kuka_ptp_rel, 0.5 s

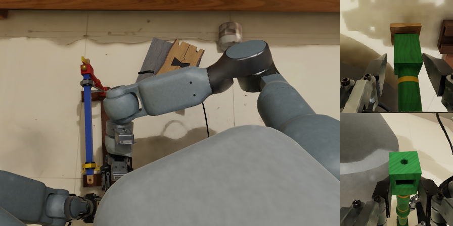R joints -14 77 -63 83 19 26 -66, 94 190 302, -79 47 -39, 36 87 33, 30. L joints -19 -53 145 -110 146 -10 10, 95 271 89, -18 -18 -97, 93 -34 -11, 45. Camera 93 13 1203, 20 -9 -98, -41 -91 0

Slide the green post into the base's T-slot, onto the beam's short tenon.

R: GRIP(0.0)
L: PTP_REL {A1 0.30, A2 -0.15, A3 -0.23, A4 0.25, A5 -0.16, A6 0.03, A7 -0.18}
L: GRIP(38.9)
